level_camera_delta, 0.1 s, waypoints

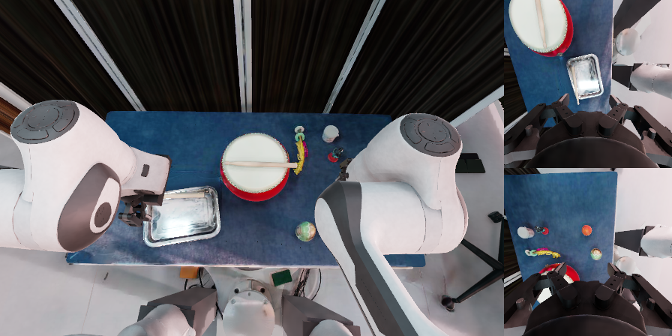R 222 586 159, 2 100 2, -4 2 -100, 85. L -235 563 155, -1 100 0, -9 0 -100, 85. Camera 873, 0 93 38, 100 0 0

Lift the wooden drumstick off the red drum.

R460521545497502502500
